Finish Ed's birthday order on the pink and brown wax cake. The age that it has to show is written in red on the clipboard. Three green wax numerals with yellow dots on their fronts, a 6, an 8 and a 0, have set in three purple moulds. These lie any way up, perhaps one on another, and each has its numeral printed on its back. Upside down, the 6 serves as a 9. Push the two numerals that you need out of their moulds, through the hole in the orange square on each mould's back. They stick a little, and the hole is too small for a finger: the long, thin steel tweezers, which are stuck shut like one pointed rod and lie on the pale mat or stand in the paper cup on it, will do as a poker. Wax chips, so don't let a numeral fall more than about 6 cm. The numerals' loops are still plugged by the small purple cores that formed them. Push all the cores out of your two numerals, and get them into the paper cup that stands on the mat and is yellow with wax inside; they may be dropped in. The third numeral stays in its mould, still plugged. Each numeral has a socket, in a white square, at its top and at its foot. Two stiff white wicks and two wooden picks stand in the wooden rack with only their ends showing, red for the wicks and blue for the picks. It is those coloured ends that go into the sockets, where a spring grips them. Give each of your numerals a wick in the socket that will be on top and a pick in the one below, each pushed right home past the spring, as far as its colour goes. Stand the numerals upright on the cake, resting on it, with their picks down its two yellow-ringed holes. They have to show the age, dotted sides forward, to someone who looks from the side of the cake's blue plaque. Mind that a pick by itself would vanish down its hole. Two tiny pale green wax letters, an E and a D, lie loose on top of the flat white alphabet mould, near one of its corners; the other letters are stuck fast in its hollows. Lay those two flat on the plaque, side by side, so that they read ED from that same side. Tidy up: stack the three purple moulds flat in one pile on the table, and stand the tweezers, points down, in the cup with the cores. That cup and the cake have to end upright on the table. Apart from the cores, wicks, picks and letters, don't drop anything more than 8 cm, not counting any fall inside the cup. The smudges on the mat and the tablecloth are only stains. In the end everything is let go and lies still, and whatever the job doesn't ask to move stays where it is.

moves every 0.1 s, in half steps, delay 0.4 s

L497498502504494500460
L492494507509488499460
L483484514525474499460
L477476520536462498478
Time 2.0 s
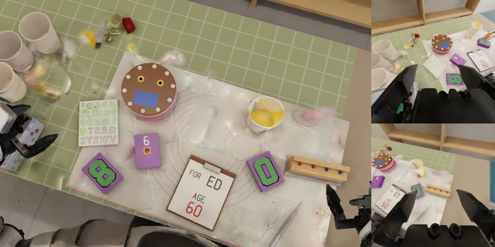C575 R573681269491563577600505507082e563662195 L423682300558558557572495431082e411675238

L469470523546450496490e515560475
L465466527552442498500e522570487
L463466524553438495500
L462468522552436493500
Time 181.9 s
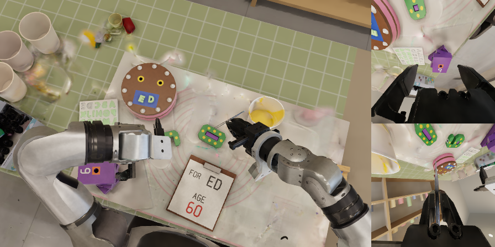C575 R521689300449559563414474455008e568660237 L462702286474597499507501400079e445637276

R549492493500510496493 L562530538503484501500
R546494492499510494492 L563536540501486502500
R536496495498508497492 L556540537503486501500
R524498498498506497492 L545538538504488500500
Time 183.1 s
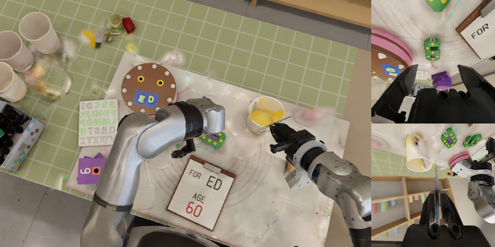C575 R539685298461562568408477469008e569656227 L485719298466593489524498403079e479651284

R505498501 L504502519506498499500
R505498501 L503498517
R505500501 L505498516
R505498501 L506500518505498501500
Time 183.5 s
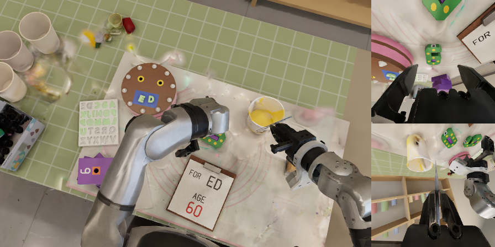C575 R540685297462562568408477469008e569656227 L487722299465593489525498403079e481654284

R505498501 L505500516505498501500
R504498500 L503494517507498500500
R504500500 L500490516506496499500
R504500500 L499490514506498499500
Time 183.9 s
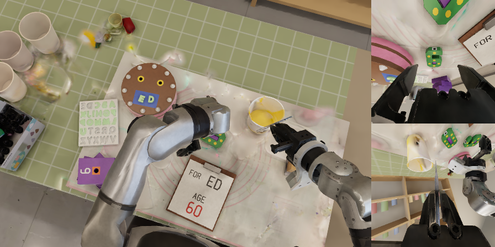C575 R540685297462562568408477469008e569656227 L488723300465593489525498403079e481655284

R505500501 L498490513
R505500501 L498492513
R505500501 L499492510
R505500501 L501492509
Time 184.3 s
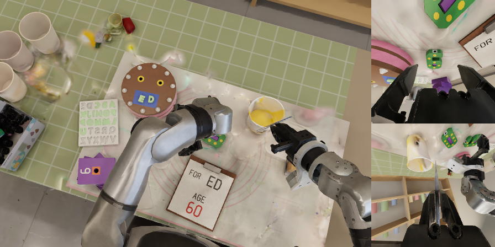C575 R540685297462562568408477469008e569656227 L488724300465593489526498403079e482656284

R505500501 L501492509
R505500501 L501492509
R505500501 L501490509
R505500501 L501490509
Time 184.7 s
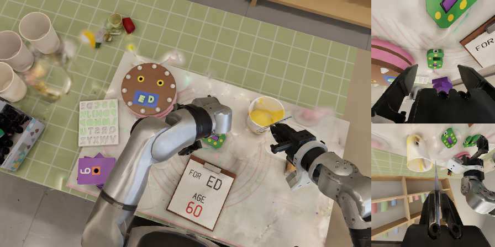C575 R540685297462562568408477469008e569656227 L488724301465593490525499403079e482656284

R505500501 L501492509
R505500501 L499492510
R504500500 L499490510
L499490510
L501492509
L501492509
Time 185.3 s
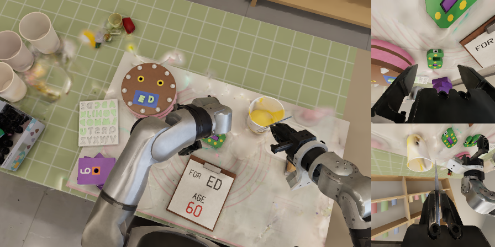C575 R540685298462562568408478469008e569656227 L488724300465593490525499403079e482656284

L501490509
L501490509
L501490509
L501490509
L501490509
L501490509
L501490509
L501490509
L501492509
L500494507
L499498505
L499498505
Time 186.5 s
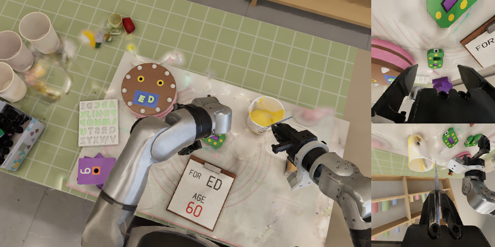C575 R540685297462562568407478469008e569656227 L488723301465593490526500403079e482656284

L496520505
L492542502
L494548501
L497540499
L501526502
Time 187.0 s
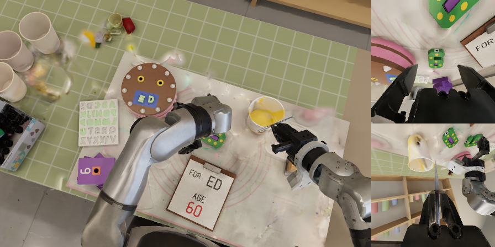C575 R540685297462562568407478469008e569656227 L488724301465593491526500403079e482657284

L500520500
L503510501e492516507
L502506499e491512505
L500500504
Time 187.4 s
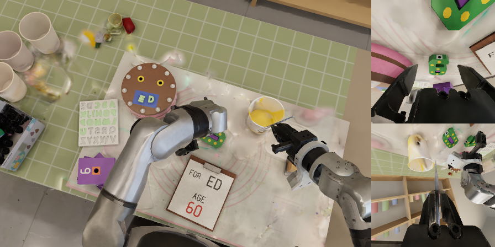C575 R540685297462562568407478469008e569656227 L486731301465593491526501403079e481662286

L501498506
L500498504
hold
hold
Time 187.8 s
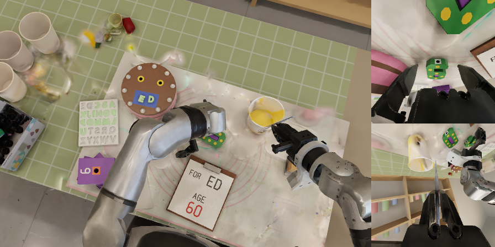C575 R540685297462562569407478469008e569656227 L486733301466593490526500404079e481664286

hold
L499500503500502500460
L499500503500502500460
L501500502500502500460
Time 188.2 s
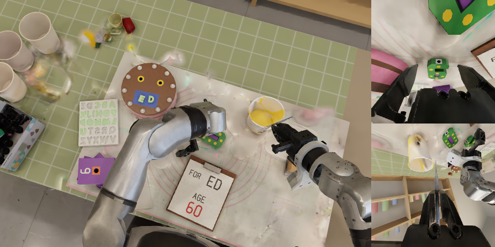C575 R540685297462562569407478469008e569656227 L486733301466593491526500404079e481664286

L500500500500500500460
L498500501501500502461
L498500501500500500461
L498500501500500500461
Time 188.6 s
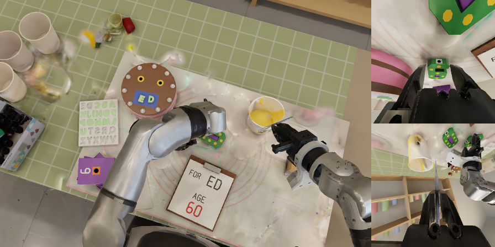C575 R540685297462562569407478469008e569656227 L486733301466593491526500403039e481664286

L500492500
L500486500
L507460505501510497490
L515438510501520495490
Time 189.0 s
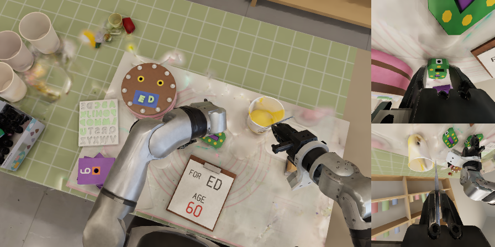C575 R540685297462562569407478469008e569656227 L486733301466593491526500403039e481663286

R499488498501502497492 L535424524506548487490
R500478496502502492493 L551422533506570483490
R496454486502502480492 L560432535509584476490
R493436481503500473493 L560440532513586471490
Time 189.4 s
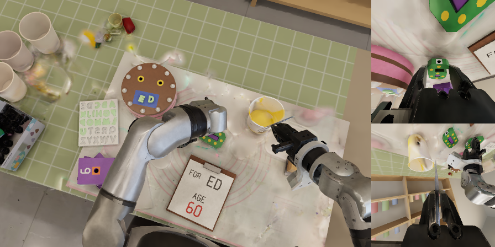C575 R540685298463562569407478470008e569655227 L489724303468595495518501402039e480656285

R493422476502498464493 L557454522515584466490
R496422477502500460492 L559462514517584462490e428476507
R499434491508494449493 L559468510521584460490e421490511
R505450504510490441493 L562468508524586458490
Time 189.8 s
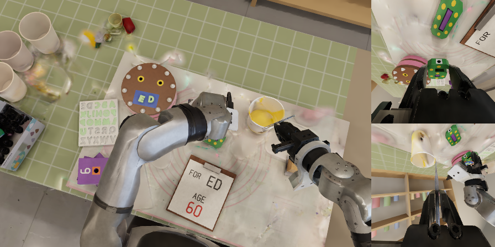C575 R540677296470563571405489469008e568653228 L497713309481598511480507402039e475647283

R494482517513484439493 L563470501525588460490
R478494526522480443493 L561474497525586460490
R463516524523480456493 L557476495526586462490
R454522520523480468493 L553478492530584464490
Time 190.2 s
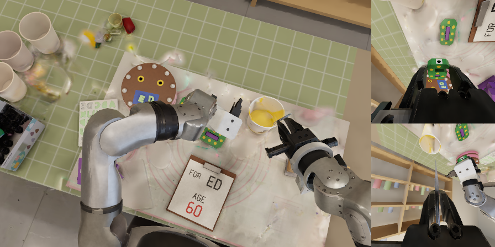C575 R538663295486564575410522464008e565647233 L505706312516595525439530427039e462643284

R464518514515486482492 L552478490535586468490e464538514
R473512509510490490493 L549478493536584470490e477542516
R490504506506498494493e496494498 L549472493542584473490
R496502505e499492494 L550468490546584476490
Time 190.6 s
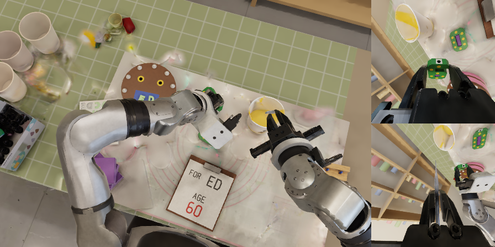C575 R533664298491558581422546458008e564646238 L512703313545586525423552462039e454645285

R503504505 L544474488549582485490
R505506504 L540478489550578490490
R504502502 L536478491555574496490
R504502502 L533482493559570498490e526508506
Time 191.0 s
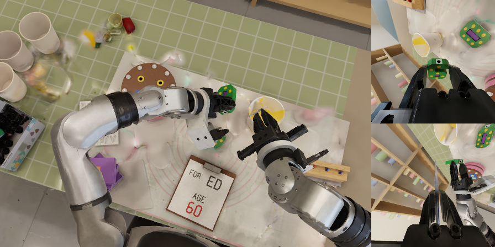C575 R529665299490555583426551457008e564646239 L520700312569571513428566521039e452651287

R504502502 L531482494567562503490e523502503
R504502502 L533476497572558505490
R504502502 L534478494577550509490
R502502503 L535478493580544511490
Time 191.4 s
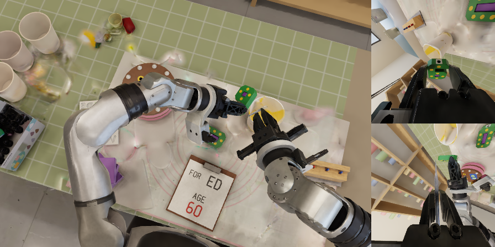C575 R530665299490555583426551457008e564645239 L525699311573568505445554563040e456651288

R502502503 L531480494578534510490
R502502503 L528482496578530510490
R502502503 L523486496565524509490
R502502503 L520486495552520507490
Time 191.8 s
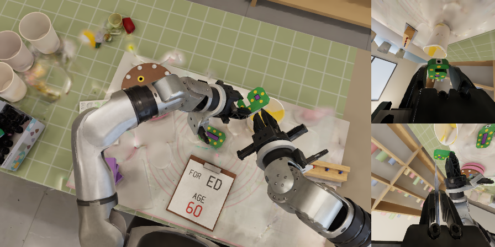C575 R530665299490555583426551457008e564645239 L529697312571569513467516593040e459650288

L514488496534514503490
R502502503 L511490496522510501490e501504502
R502502503 L509492495511506498490e498506504
L509490495505504497490
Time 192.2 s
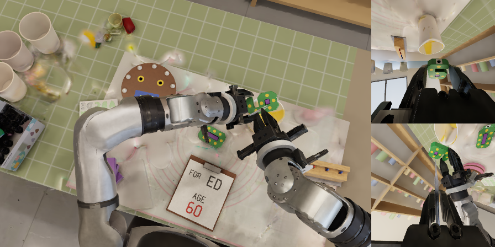C575 R530665299490555583426551457008e564645239 L532695312569566530482476595040e461647287

L507490496
L507492496
L506492494
L506492494
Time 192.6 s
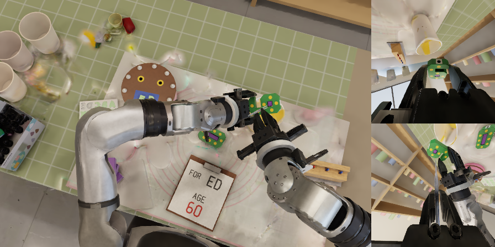C575 R530666299490555583426551457008e564645239 L533695312569564533486467593040e461647287

L506492494
L505492497
L505492497
L505492497
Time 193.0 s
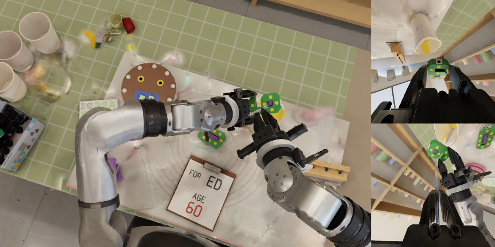C575 R530666300491555583426552458008e564645239 L533695312569564533486466593040e461647287

L507492496
L507492496
L505494497
L503496498
L503496498
L503496498
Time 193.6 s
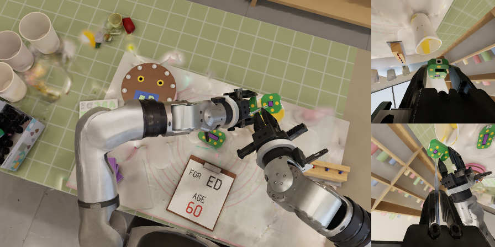C575 R530666300491555583426552458008e564645239 L533695312569564533486466593040e461647287

L502498499
L502498499
hold
L502496499
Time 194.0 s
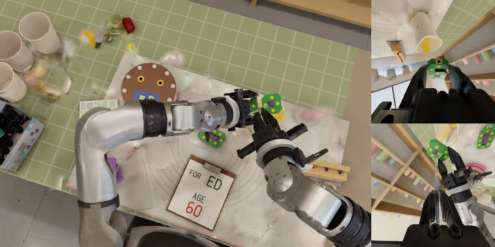C575 R530666300491555583426552458008e564646239 L533694312570563533486466593040e461647287

L503496498
L502498499
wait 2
R506508503
R509518508
R513524511502500499492
R511520512
R509514508
R507510508
R506510506
R507514508
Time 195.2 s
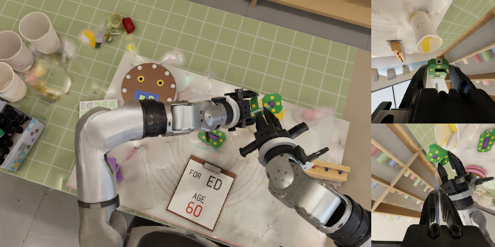C575 R532670301492556583426552458008e565648239 L533694312570563533486466593040e461647287

R507514508
R508514507
R507512505
R507510505
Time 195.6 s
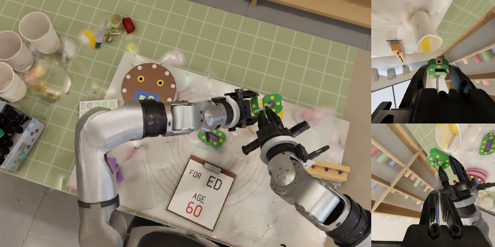C575 R533673303492555583426552458008e565650239 L533694312570563533486466593040e461647287

R506510506
R506512506
R505510504
R503506501
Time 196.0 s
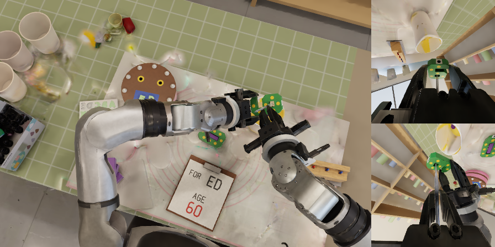C575 R535675304492555583426552458008e566652238 L533694312570563533486467593040e461647287

hold
hold
hold
R493488492
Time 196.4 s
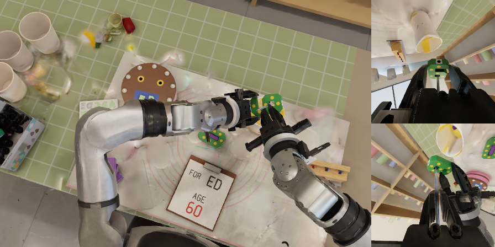C575 R536677305492555583426552458008e567653238 L533694312570563533486467593040e461647287

R486472487
R480462482
R480462482
R485474486
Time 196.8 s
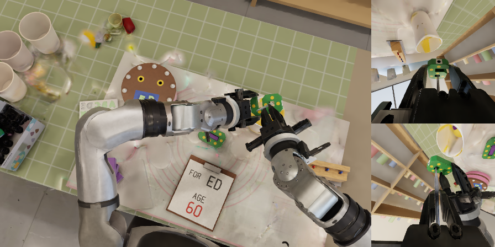C575 R536676305492554583426553458008e566652238 L533694312570563533486467593040e461647287

R490484490
R487480489 L500508488498502504490
R480470486 L500516479497506506490
R484478488 L499540450492514518490
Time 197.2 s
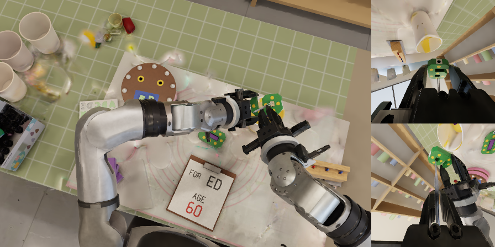C575 R533670302492554584426553459008e565649239 L533694312570563533486467593040e461647287

R493496492 L497560428490522527490
R499506498 L494582402485530534490
R499502498 L490590390483532538490
L485594382479534540490
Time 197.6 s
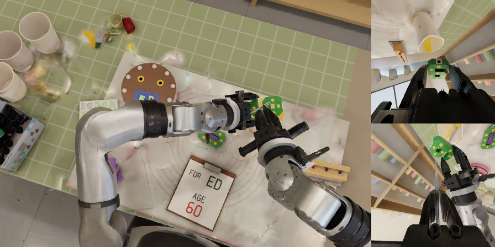C575 R530665300492554584426553459008e564646239 L534697307568567528494467594040e463647287

L478594379479534540490
L475588378479536540490
L473584374480538537490
L470572376481536534490e555542491
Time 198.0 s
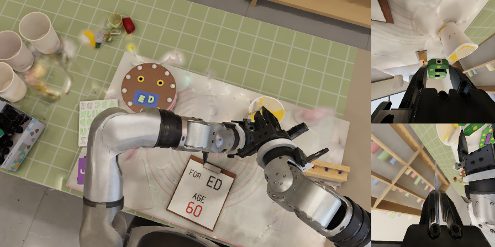C575 R530665300492554584426553459008e564646239 L534711288557582508520477595040e471649286

L470562381480534530490e551544489
L480550421488524519490
L489546465494512510490
L494534497
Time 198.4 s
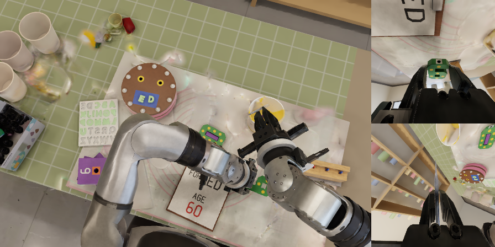C575 R530666300492555583426553458008e564646239 L531723268540591490542492590040e479653284

L494526501
L494514501
L492512498
L492510498
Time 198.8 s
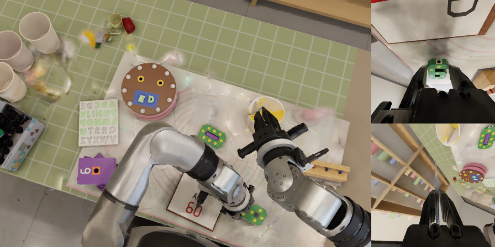C575 R530666300492555583426552458008e564646239 L529730258532593481552500586040e485658283

L493510495
L494508497
L494508497
L492508498
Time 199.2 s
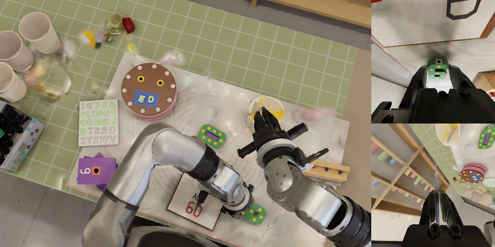C575 R530666300492555583426553458008e564646239 L529731259532593481552500586040e485659283

L492508498
L492508498
L491508496
L491508496
L491508496
L491508496
L491508496
L494504497
L496502498
hold
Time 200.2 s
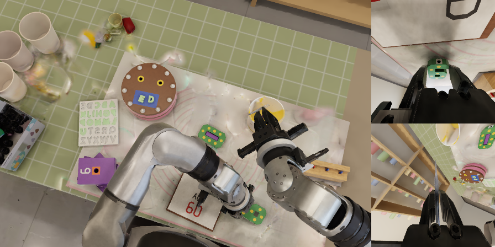C575 R530666300492555583426553458008e564646239 L529732259531593481552500586040e485660283

hold
L497502499500500500523
L497502499500500500523
L497500499500500500520
L500500500
hold
